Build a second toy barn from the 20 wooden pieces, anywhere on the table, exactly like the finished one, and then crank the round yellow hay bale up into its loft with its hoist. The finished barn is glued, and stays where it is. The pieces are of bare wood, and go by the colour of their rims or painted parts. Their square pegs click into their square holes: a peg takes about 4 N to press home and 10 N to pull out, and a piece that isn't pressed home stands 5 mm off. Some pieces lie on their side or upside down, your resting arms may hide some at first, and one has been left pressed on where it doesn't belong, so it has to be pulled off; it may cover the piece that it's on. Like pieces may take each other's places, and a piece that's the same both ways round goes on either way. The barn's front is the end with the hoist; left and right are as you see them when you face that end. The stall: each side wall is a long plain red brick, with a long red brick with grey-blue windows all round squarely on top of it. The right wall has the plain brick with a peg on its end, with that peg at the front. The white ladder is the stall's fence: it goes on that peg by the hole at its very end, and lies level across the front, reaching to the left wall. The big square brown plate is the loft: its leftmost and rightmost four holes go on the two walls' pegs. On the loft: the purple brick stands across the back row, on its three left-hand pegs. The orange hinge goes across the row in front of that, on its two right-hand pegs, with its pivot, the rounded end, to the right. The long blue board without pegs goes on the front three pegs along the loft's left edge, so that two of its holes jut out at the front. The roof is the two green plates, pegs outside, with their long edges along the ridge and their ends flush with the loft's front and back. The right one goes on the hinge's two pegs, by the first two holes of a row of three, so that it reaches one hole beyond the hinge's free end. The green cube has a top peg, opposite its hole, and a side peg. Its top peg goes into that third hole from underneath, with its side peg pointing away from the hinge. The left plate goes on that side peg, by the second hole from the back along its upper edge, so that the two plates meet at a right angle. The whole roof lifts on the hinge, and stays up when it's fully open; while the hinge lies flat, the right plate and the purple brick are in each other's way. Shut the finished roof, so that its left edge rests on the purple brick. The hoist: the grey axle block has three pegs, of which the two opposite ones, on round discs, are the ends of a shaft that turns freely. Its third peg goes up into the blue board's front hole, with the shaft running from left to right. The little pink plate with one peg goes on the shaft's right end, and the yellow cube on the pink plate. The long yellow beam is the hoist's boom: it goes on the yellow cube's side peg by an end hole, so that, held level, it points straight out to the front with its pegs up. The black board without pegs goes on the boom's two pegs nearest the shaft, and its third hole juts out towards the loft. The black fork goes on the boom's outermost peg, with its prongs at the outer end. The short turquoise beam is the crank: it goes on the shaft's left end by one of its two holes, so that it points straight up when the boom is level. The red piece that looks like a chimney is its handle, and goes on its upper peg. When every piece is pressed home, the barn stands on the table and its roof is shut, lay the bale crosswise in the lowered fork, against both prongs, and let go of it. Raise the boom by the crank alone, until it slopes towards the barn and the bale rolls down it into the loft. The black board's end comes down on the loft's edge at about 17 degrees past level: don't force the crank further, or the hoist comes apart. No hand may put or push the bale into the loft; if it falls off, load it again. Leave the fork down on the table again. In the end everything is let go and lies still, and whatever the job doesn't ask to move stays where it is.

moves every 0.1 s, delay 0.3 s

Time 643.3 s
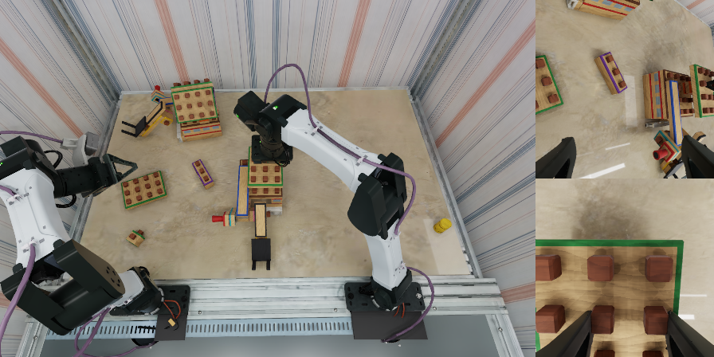C559 R504671366499597526600501501045 L418652347554562557577437497069

hold
hold
hold
hold
R499500500500500501490
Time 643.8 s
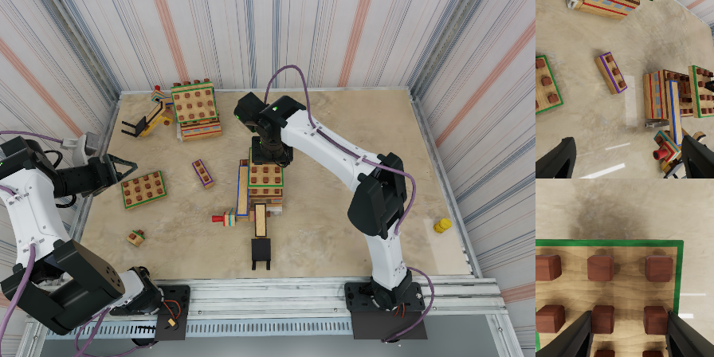C559 R504672366499597525600500501045 L418652347554562557577437497069

R499501501
R499501501
R499501501
R500502500
R500503500
hold
R500498500
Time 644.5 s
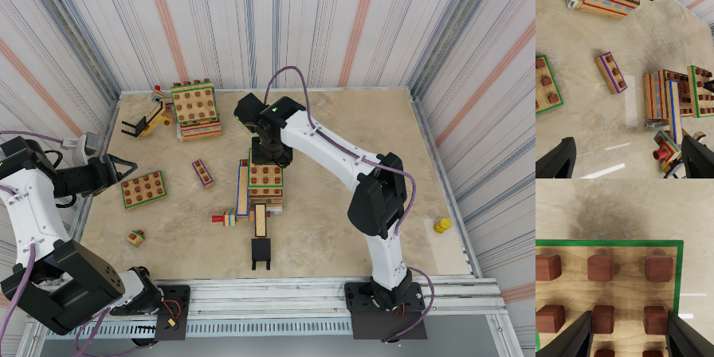C559 R504673366500597525600500501045 L418652347554562557577437497069

R500497500
R500497500
R500497500
R500497500
R500497500
R500497500
R500498500
R500498500
R500497500
R500497500
R500497500
R500497500
R500497500
R500498500
R500498500
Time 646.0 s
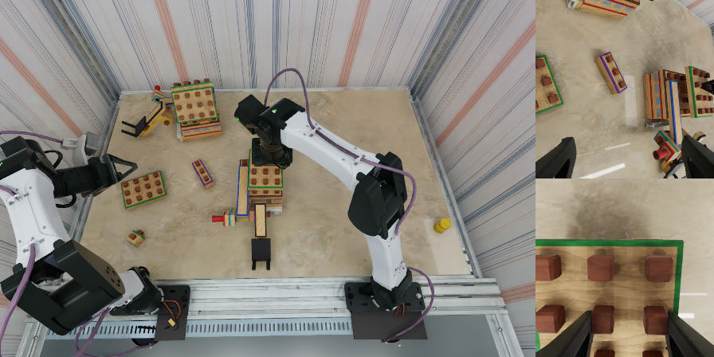C559 R504674366499597525600501501045 L418652347554562557577437497069

R500498500
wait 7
R501506497498500498490
R503514494495499497490
R505523490492499495490
R507531486489499493490
R510538481486499491490
R512546478483499489490
R516555472479499487490
R520562465476499484490
R519561465476499484490
